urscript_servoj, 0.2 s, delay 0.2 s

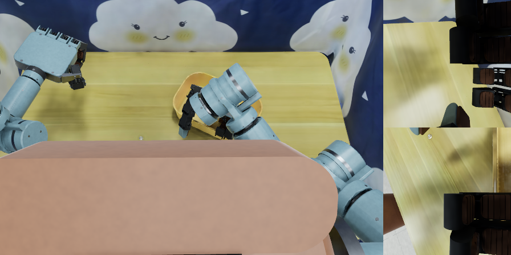R joints 149 -116 -119 -56 -20 102 58, 374 -52 79, -60 46 -65, -28 64 72, 145, tips -78 -43 123, -126 -205 90, -100 -217 87, -14 -81 61, 5 -92 52. L joints -31 106 -117 120 -13 -88 31, 508 274 167, 2 15 -99, 100 9 4, 21, tips -72 82 101, -70 109 105, -48 122 106, -12 82 60, 8 91 52. Camera 8 -14 846, 44 -2 -90, -1 -100 1
servoj([2.6029, -2.0164, -2.0808, -0.9695, -0.3497, 1.7828, 1.0162]) # right
rq_move(1) # right
set_thumb([-0.078, -0.043, 0.123]) # right
set_index([-0.126, -0.205, 0.090]) # right
set_middle([-0.100, -0.217, 0.087]) # right
set_ring([-0.014, -0.081, 0.061]) # right
set_little([0.005, -0.092, 0.052]) # right
servoj([-0.5456, 1.8468, -2.0423, 2.1023, -0.2306, -1.5286, 0.5345]) # left
rq_move(219) # left
set_thumb([-0.072, 0.082, 0.101]) # left
set_index([-0.070, 0.109, 0.105]) # left
set_middle([-0.048, 0.122, 0.106]) # left
set_ring([-0.012, 0.082, 0.060]) # left
set_little([0.008, 0.091, 0.052]) # left

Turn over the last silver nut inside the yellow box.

servoj([2.6025, -2.0089, -2.0789, -0.9761, -0.3461, 1.7890, 1.0028]) # right
rq_move(0) # right
set_thumb([-0.077, -0.044, 0.123]) # right
set_ring([-0.014, -0.081, 0.062]) # right
rq_move(218) # left
set_thumb([-0.072, 0.082, 0.100]) # left
